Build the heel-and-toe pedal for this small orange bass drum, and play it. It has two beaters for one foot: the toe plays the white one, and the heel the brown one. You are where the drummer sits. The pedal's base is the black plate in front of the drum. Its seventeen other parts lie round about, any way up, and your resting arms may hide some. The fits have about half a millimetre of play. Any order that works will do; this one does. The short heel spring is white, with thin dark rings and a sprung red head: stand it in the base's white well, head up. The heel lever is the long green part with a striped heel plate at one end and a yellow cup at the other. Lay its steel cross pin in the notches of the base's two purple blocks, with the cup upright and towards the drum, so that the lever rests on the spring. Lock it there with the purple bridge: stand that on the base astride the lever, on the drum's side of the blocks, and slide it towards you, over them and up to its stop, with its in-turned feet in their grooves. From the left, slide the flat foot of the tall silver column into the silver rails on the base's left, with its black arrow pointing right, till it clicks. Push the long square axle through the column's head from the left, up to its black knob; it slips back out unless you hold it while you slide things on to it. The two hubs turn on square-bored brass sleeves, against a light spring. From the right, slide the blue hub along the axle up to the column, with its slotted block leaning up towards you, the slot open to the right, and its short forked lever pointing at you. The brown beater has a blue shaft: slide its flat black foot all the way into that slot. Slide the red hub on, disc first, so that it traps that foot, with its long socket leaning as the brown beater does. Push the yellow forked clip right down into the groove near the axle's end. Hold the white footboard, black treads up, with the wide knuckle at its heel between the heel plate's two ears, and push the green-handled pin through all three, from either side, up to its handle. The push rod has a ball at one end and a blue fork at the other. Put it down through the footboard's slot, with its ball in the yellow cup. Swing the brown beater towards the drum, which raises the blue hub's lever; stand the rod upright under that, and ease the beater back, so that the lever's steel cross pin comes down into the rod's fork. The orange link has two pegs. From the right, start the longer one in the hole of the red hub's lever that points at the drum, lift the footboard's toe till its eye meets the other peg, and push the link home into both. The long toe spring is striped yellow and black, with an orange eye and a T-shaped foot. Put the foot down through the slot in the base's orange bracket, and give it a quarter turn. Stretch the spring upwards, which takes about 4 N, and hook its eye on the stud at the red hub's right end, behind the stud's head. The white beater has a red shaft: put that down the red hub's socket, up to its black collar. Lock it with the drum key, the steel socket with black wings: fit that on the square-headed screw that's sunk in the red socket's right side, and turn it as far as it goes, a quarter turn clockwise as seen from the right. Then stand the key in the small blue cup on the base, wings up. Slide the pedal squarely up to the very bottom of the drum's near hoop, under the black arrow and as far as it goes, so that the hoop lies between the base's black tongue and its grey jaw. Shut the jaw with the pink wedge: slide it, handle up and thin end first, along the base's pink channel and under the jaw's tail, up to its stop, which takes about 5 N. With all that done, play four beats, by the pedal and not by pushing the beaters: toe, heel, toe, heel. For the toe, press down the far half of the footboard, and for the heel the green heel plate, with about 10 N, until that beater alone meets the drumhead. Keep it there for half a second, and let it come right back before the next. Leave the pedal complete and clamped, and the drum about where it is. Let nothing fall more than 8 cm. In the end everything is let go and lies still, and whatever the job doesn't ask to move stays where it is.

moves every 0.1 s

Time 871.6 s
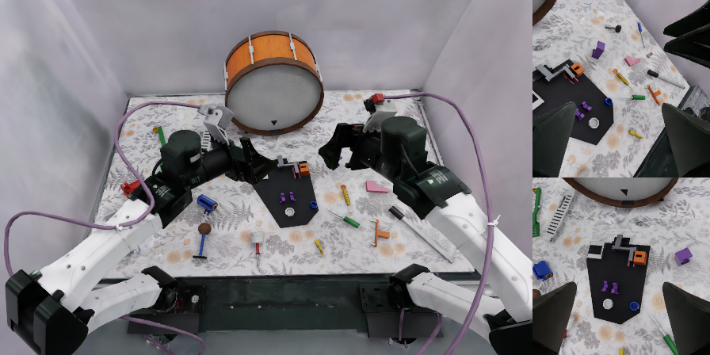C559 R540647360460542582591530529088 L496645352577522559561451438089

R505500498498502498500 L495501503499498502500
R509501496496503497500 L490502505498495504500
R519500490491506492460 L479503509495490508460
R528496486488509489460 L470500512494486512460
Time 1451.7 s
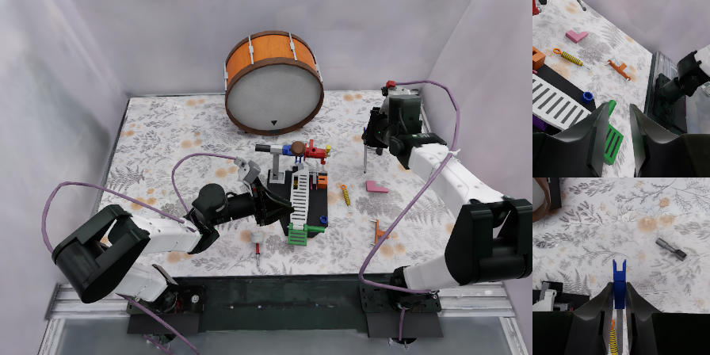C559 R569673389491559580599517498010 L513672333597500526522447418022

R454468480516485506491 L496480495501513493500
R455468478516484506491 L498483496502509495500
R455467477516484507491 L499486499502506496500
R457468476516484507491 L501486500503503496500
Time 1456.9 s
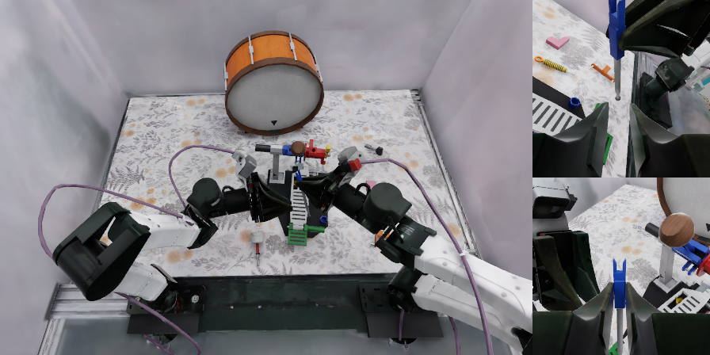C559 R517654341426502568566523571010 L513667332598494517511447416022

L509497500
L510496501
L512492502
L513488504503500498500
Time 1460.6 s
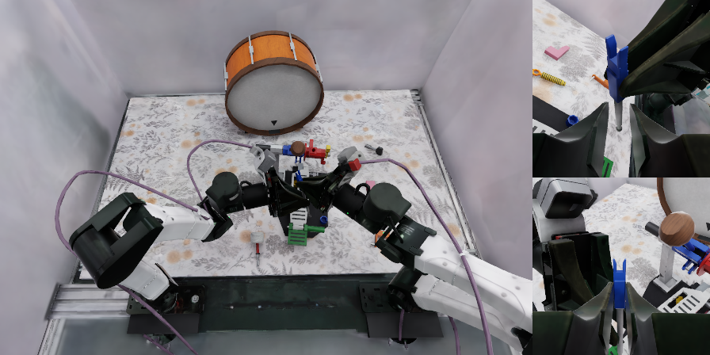C559 R517654341426503567566523571010 L523666335598495519513447416022

L500499500500500500478
L500499500500500500487
L500499500500500500494
L500499500500500500494
L500499500500500500494
L499500500
L500500500
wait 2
R500500500500500500514
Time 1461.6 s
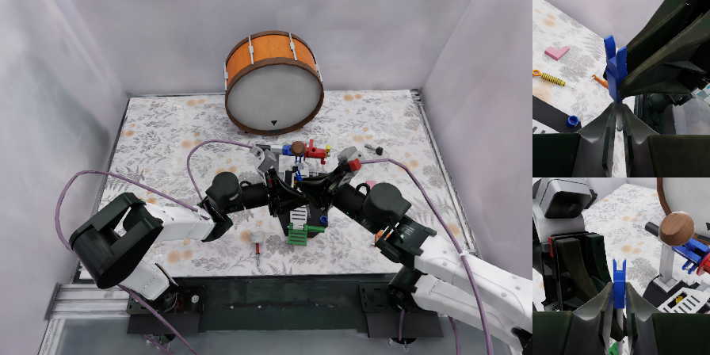C559 R517654341426503568566523571011 L523665335598495519513447416007

R500500500500500500510
R500500500500500500509
hold
hold
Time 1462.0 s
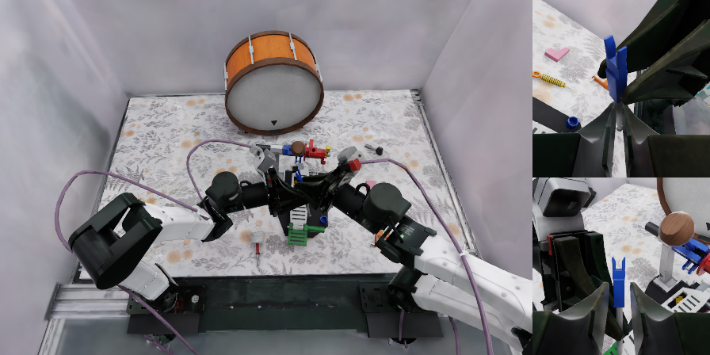C559 R517654341426503568566523571020 L523665335598495519513447416007

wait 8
R503499499
R505499498499501500500
R511499493
R516498488
R520498484
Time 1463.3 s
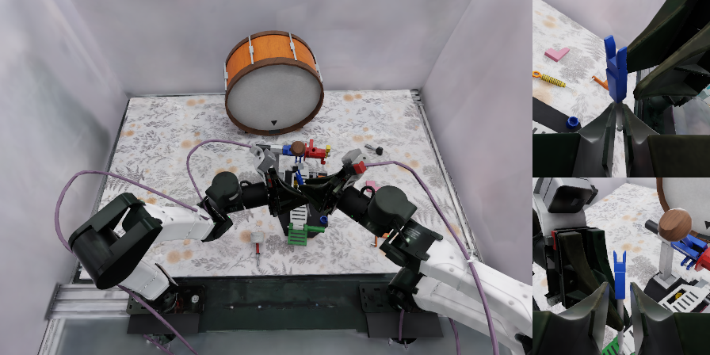C559 R520653338426502568566523571020 L523665335598495519513447416007

R521500484
R518505488 L498502504502498501494
R514509491497501498500 L496503509504496501494
R504509497497498496500 L492507518509491503494
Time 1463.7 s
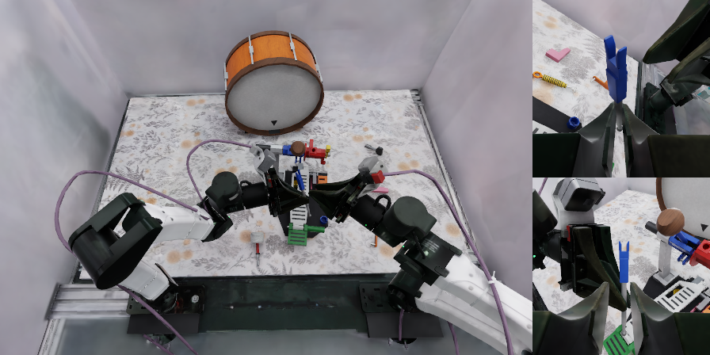C559 R524651334426499567566523572020 L523665336598495519514449415007

R497508502496496494500 L489511525513487505494
R488502508496490492480 L484515533516483507494
R481495511496485491480 L479519537517480508494
R476484515497480492489 L475522539517478510494
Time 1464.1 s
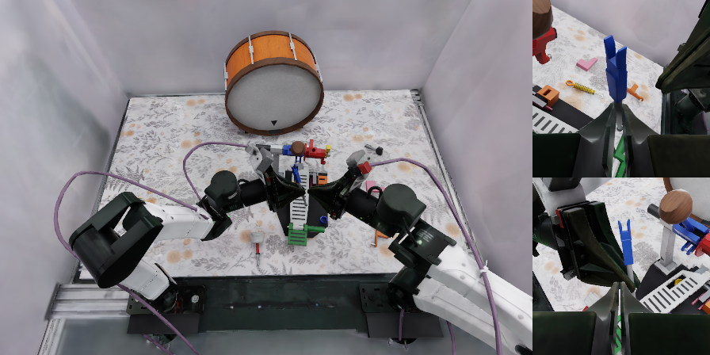C559 R522655337422511562563524574000 L521667343595495531527462411007

R474480515498476494500 L472523537517478511494
R476482516498473495500 L470522536517478512494
R478484517498472497500 L468521536517478513494
R483486518498472499500 L471522533516479514494
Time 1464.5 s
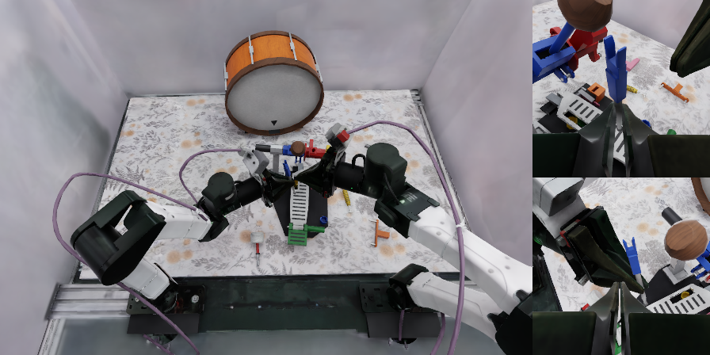C559 R515654346413521544549527583000 L514671352588498547546480414007

R488485516498473502500 L475521529515481513494
R492487511499477502500 L480519523512484511494
R496487507500480503500 L486519518510487510494
R498487504501483504500 L491517514508489508494
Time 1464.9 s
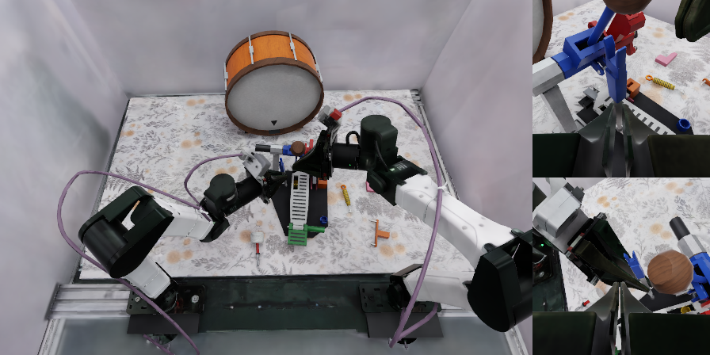C559 R513654352406522527533532589000 L511676359581501559559495419007

R499488505501485504500 L495515510507491507494
R501489506501488504500 L497513509505493505494
R502489507501490503500 L500508507505494504494
R501488504502492503500 L499504506505495502494
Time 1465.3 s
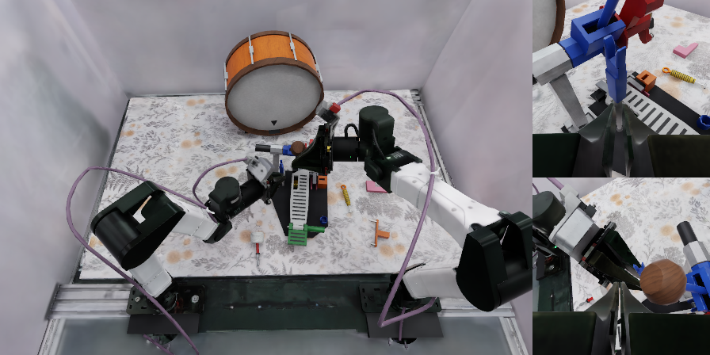C559 R513654354404521518524536590000 L510681361577504563563501423007

R502488505502493503500 L501502505505496502494
R502490505502493503500 L502500505505496501494
R503491507502494502500 L503500506505496501494
R503491506502495502500 L503498505504497500494
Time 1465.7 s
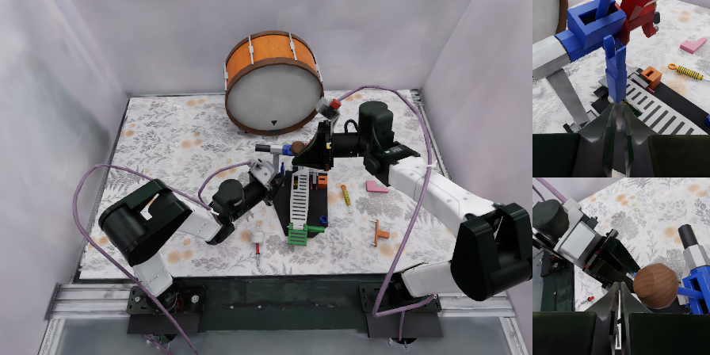C559 R513654356403519513519537591000 L511684362575505566566505425007

R502490503503496502500 L502495505504498499494
R502490501503497502500 L500493504503498499494
R502490501503498501500 L500493503503499499494
R502490502503498501500 L501494503
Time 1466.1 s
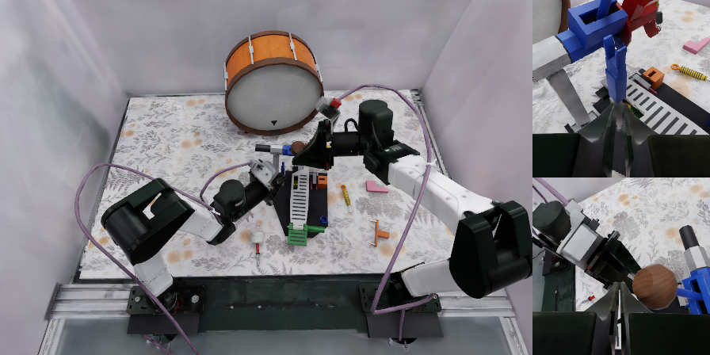C559 R513654356402518511517537591000 L511684363574504567566506425007

R502490502503498501500 L501494502
R502492502 L501495502
R501496501 L500496501
L500498501
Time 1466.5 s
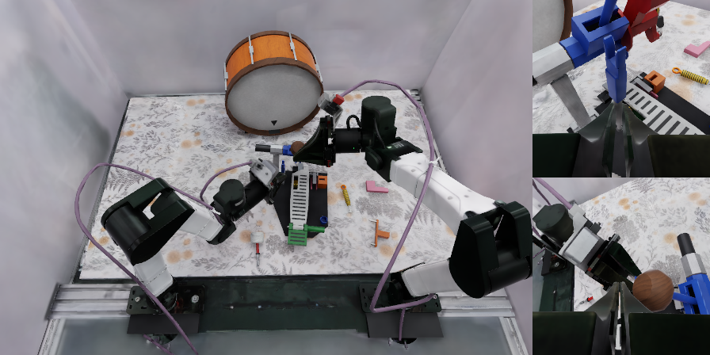C559 R514651356402517510516534593000 L511682363574503567567507426007

hold
hold
hold
hold
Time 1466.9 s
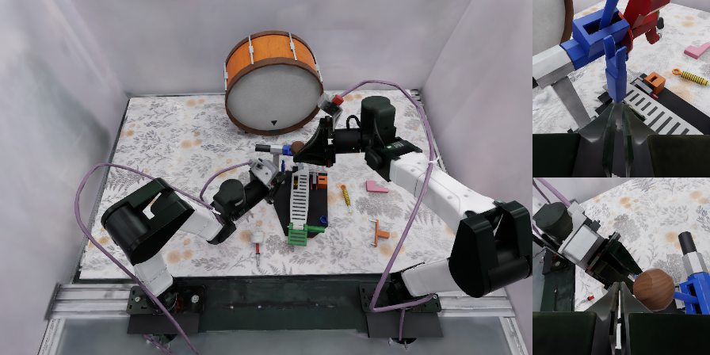C559 R514651356402517510515535592000 L511682363574502567567507426007

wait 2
R500500502
R500500505
R501499509
R502498512
R503496515
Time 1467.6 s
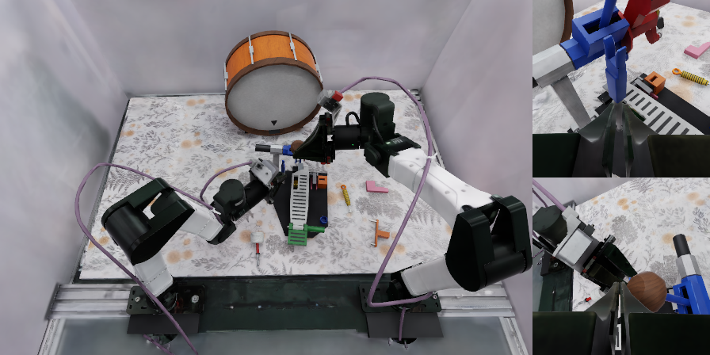C559 R514651358402517510516535592000 L511682363574502567567507426007

R503494517
R503494521
R504495523
R505498526
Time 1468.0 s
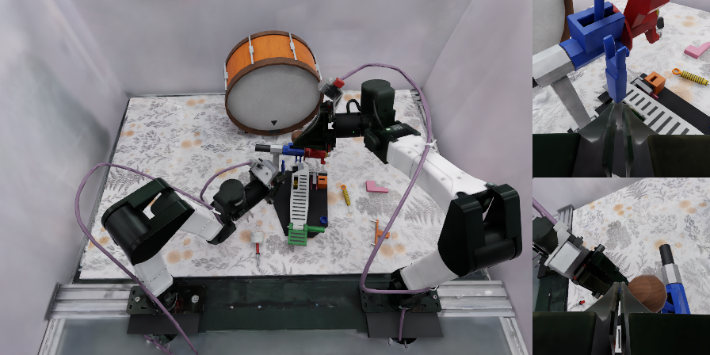C559 R515647366402516510515534593000 L511682363574502567567507426007

R505501527
R504504518
R504506516
R503506513
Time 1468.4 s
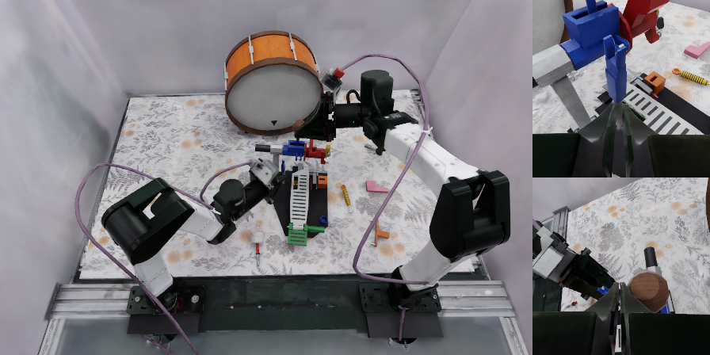C559 R515648372402517510515535592000 L511682363574502567567507426007

R503503515
R503504515
R503505511
R502504510
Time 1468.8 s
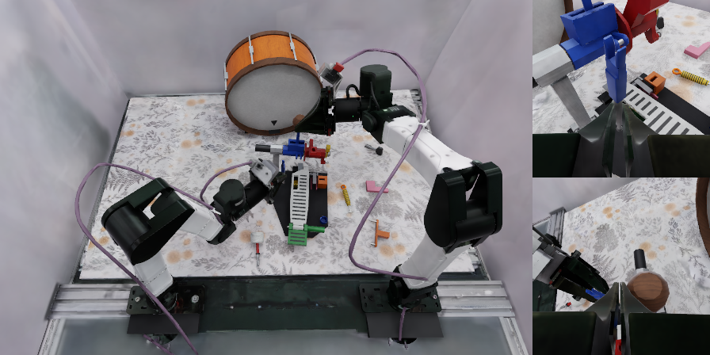C559 R516648377402517510515535592000 L511682363574502567567507426007

R502504509
R502503507
R502504506
R502504507
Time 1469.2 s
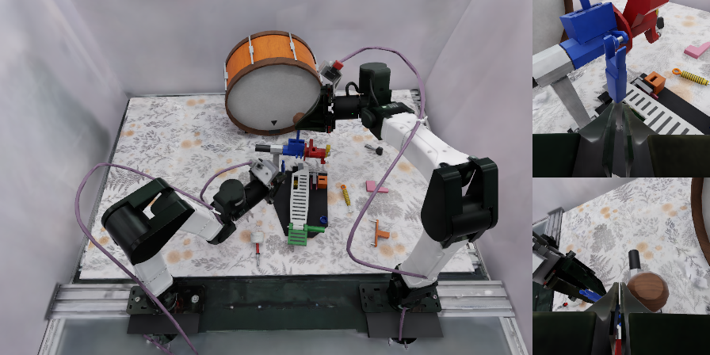C559 R516649380402517510515535592000 L511682363574502567567507426007

R502503505
R502503503
R502502500
R501502500
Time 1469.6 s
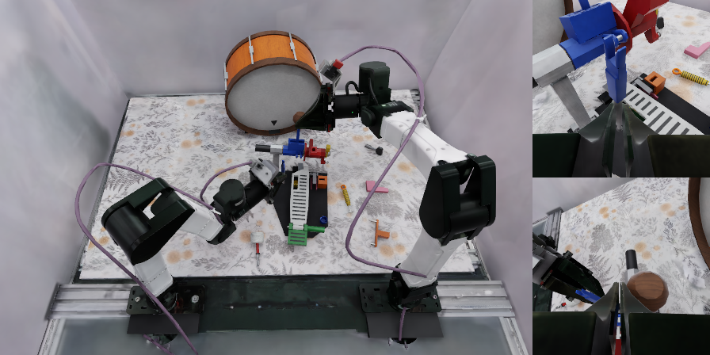C559 R517649381402517510516535592000 L511682363574502567567507426007

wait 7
L503500501
L506500503
L512501507
L517503509
L513504507
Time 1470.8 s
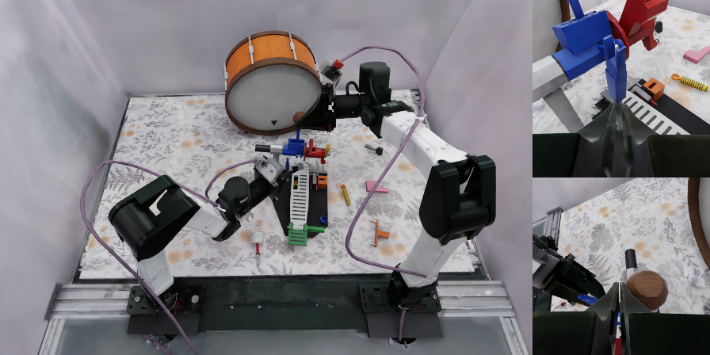C559 R517649381402517510516535592000 L515682365575501566566507425007

L511505506
L509504506
L510503507
L509503506
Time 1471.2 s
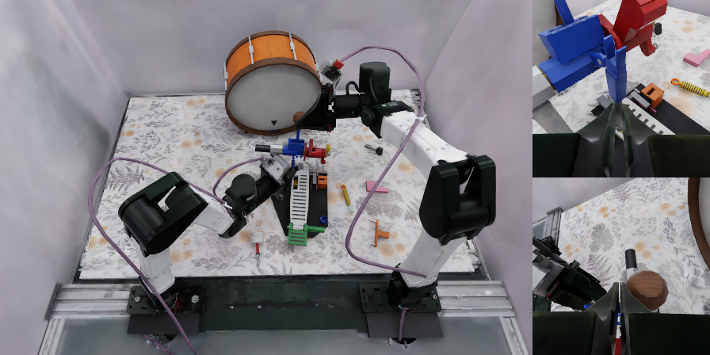C559 R517649381402517510516535592000 L518683367575501566566507425007

L506504505
L506504505500500501494
L506504505
L506504505
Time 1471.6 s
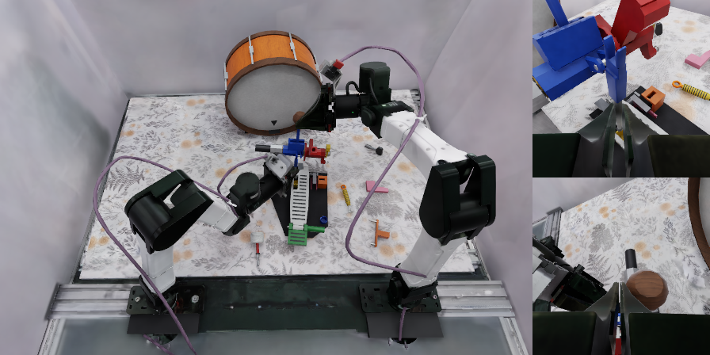C559 R517649381402517510516535592000 L520684369575502566566507425007

L505504504
L504502503
L503502502
hold
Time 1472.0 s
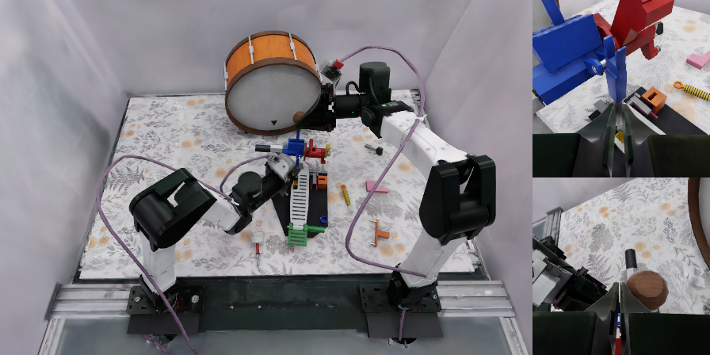C559 R517649381402517510516535592000 L521685370575502566566507425007

hold
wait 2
L501501500
L500503500
L500506500499501500494
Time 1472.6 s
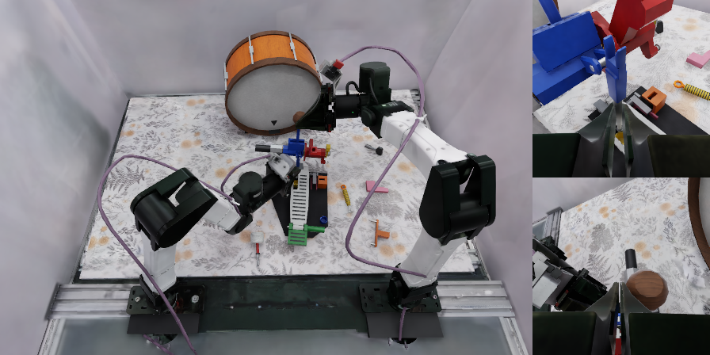C559 R517649381402517510516535592000 L522685370575502566566507425007

L500507500
L500504500
L500503500
L500502500501500498494
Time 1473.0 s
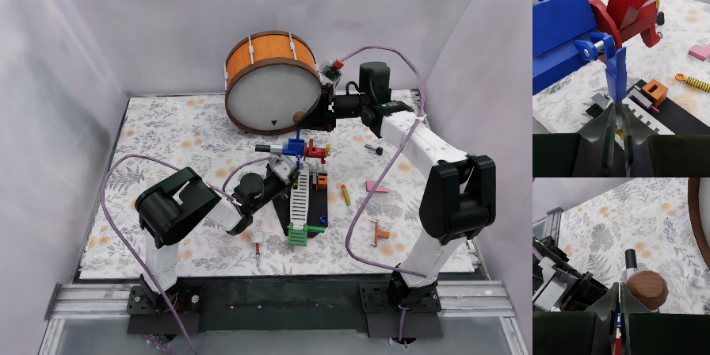C559 R517649381402517510516535592000 L522689370575505566566507425007

L500501500
L500502500500500498494
L499502501
L499501501
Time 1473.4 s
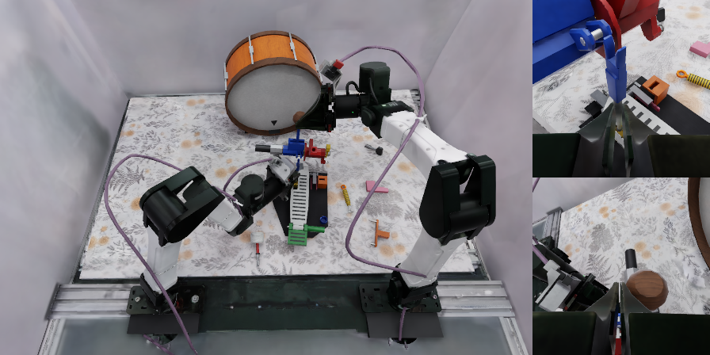C559 R517649381402517510516535592000 L522691370575506566566507425007

L499502501
L499501501500499498494
L499500501
L499499502
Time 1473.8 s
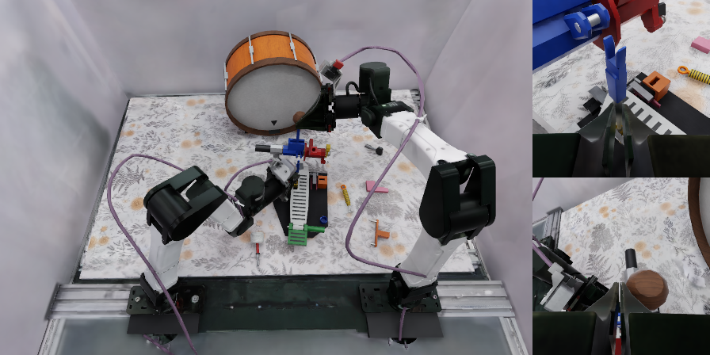C559 R517650381402517510516535592000 L522693370575506566566507425007

L499499502
L499500502
L499500502500500498494
L500500502499500497494
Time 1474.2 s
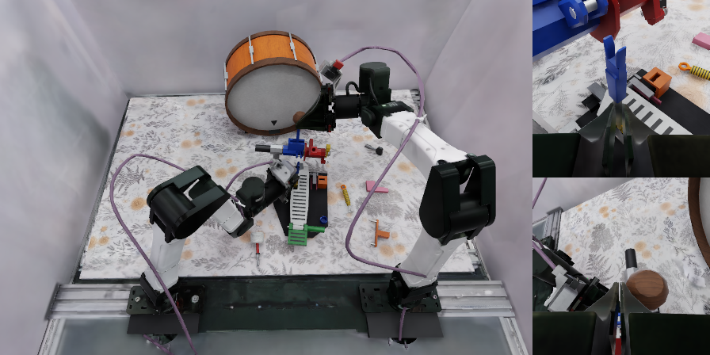C559 R517650381402517510516535592000 L522695370575507566566507425007

L500499502
L500499501
hold
L499498501
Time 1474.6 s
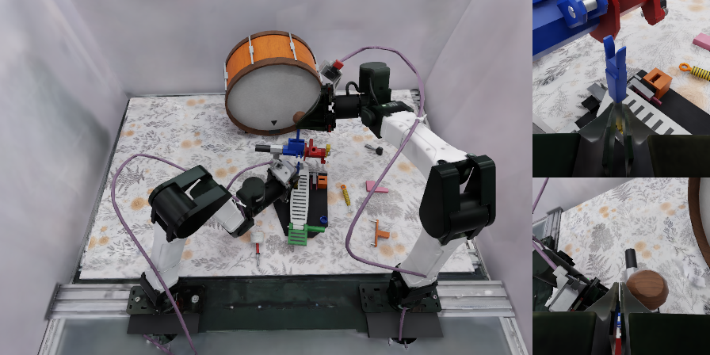C559 R517650381402517510516535592000 L522695370575507566566507425007

hold
hold
hold
hold
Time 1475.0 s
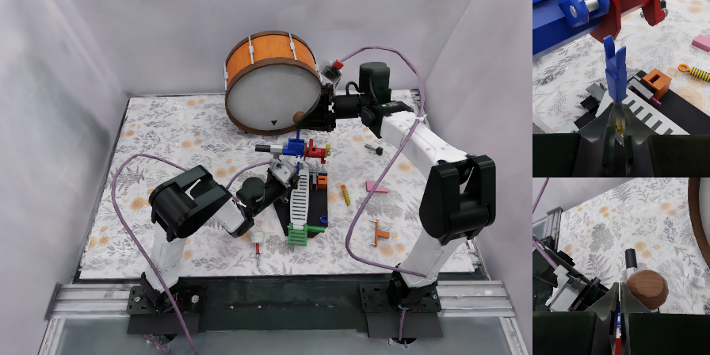C559 R517650381402517510516535592000 L522695370575506566566506425007

hold
hold
L500499501498500500494
L501499501
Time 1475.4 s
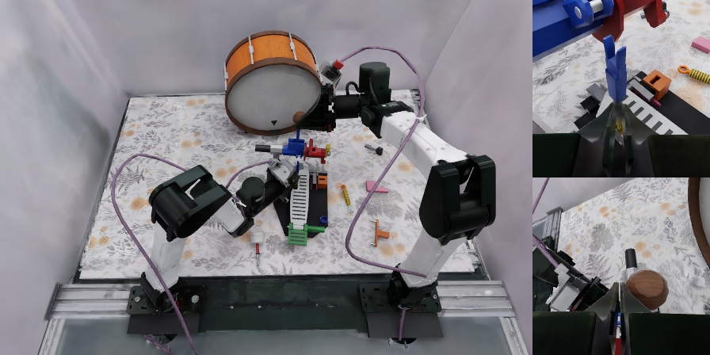C559 R517650381402517510516535592000 L522695370575506566566504425007

L501500503495500502494
L501499504492499502494
L501499504491499502494
L501498503491499503494
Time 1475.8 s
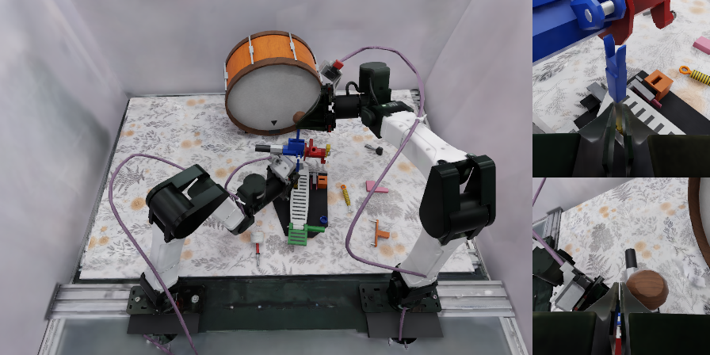C559 R517650381402517510516535592000 L522695371574509567567501426007

L501498502494500502494
L501498501496500502494
L500498500
L501498500
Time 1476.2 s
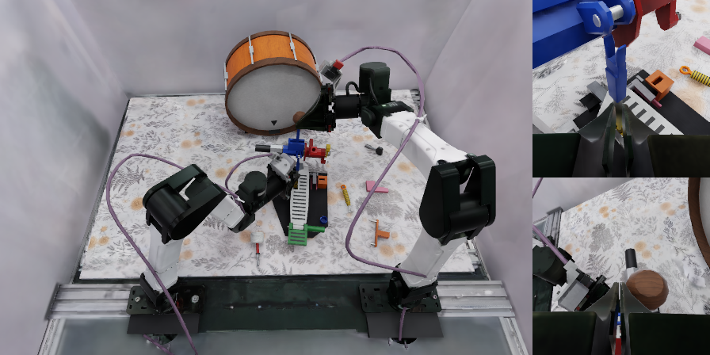C559 R517650381402517510516535592000 L522695372573512567567498426007

L501498500
L500498500
L500498499
L500498499
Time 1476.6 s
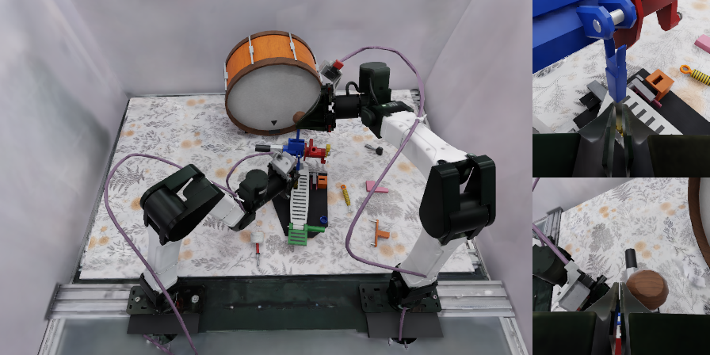C559 R517650381402517510516535592000 L522695372573514567568498426007

L500498499
L500498499
L500498500
L500498500
L500498500
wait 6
R499499498
R499499497
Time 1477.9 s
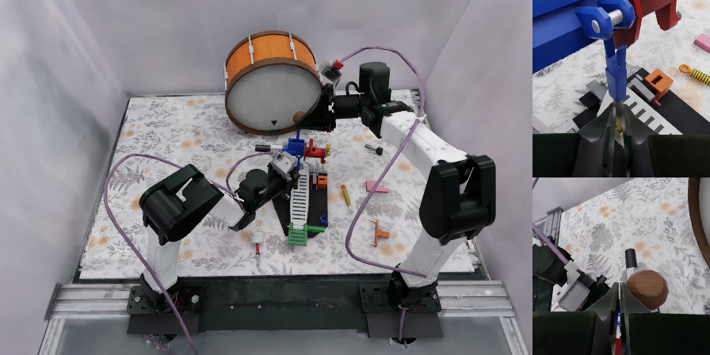C559 R517650381402517510516535592000 L522695372573515566567498426007

R498498491
R499496487
R499492483
R497484480503501501500
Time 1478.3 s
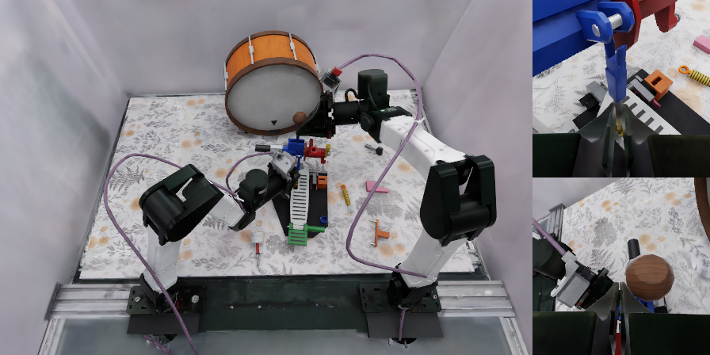C559 R517654379402519509516539590000 L522695372574514566567498426007

R496478479505501501500
R495478480506501501500
R495481483506501501500
R496485484505501501500
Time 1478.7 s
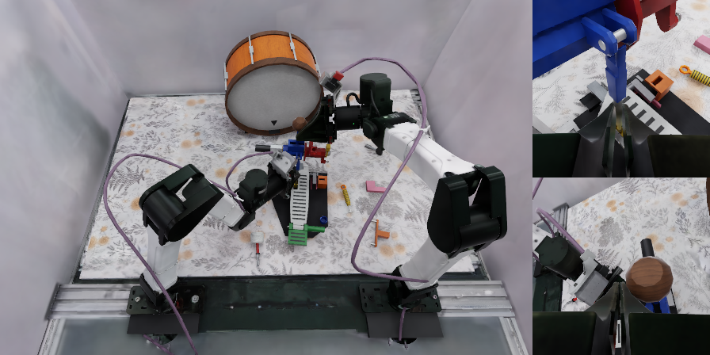C559 R517652372402518509516538591000 L522695372573514566567498426007

R496487486504501501500
R496487487504501501500
R496487488504501501500
R496487489504501501500
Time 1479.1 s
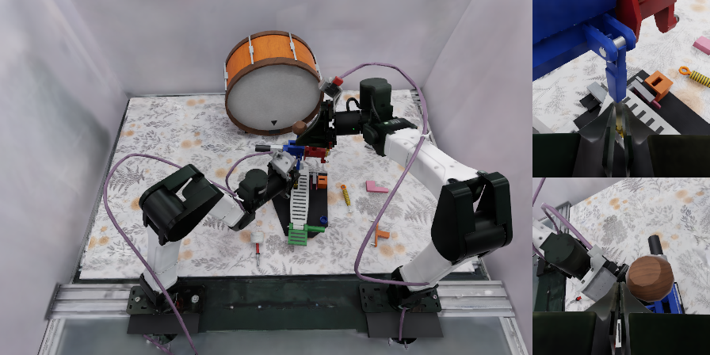C559 R516652369402519509516539591000 L522695372574514566567498426007

R496487489505501501500
R496487489505501501500
R496487489505501501500
R496487489505501501500
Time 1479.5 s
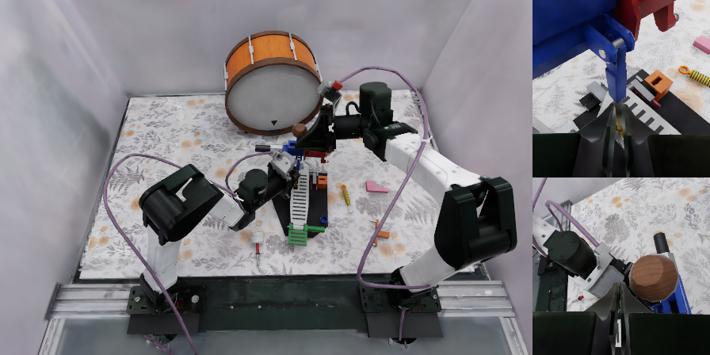C559 R516653366402519509516538591000 L522695372574514566567498426007

R497487491504501501500
R497487493504501502500
R497487495504501502500
R497487496504501501500
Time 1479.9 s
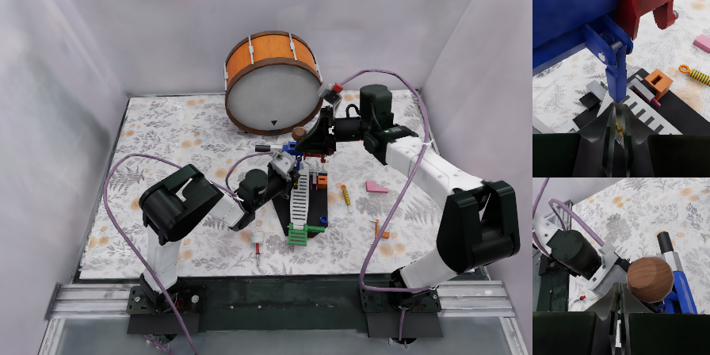C559 R516653365402519509516538591000 L522695371574514566567498426007

R497487497504501501500
R498487498504501501500
R498487498504501501500
R498487498504501501500
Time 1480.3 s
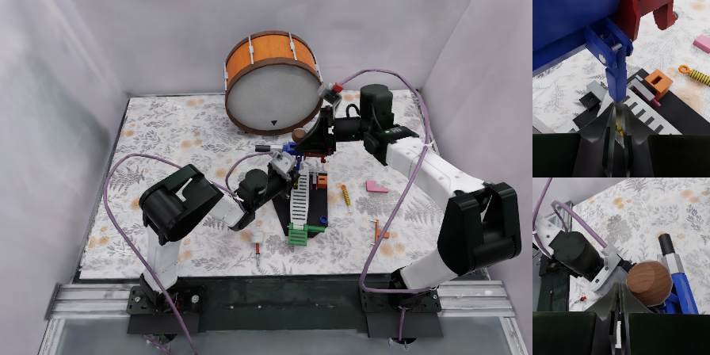C559 R515651364402518510516537591000 L522695372574514566567498426007

R499490499503501501500
R499495501
hold
R500502502
